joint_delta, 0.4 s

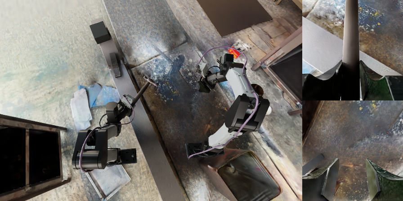R joints -15 108 81 -59 -32 -64, 356 -279 469, 20 49 -85, 80 -59 -15, 48. L joints -4 90 14 44 30 18, 306 153 402, 70 -55 -46, -63 -78 -1, 28. Camera 40 44 1271, 31 -1 -95, -9 -100 -1

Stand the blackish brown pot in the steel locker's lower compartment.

R442520509555520611501 L567411481424406455472
